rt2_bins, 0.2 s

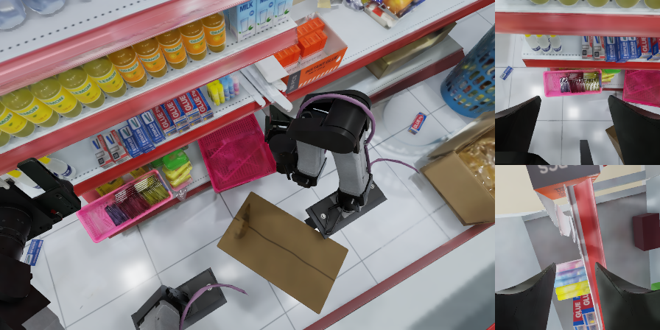R 338 -216 476, 85 -51 -16, -5 22 -97, 50. L 276 319 733, 84 1 -54, 1 -100 -1, 87. Camera 14 59 1154, 30 -17 -94, -50 -87 0

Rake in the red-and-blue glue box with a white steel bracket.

0 128 127 128 128 128 128 109 128 128 128 128 128 128 0
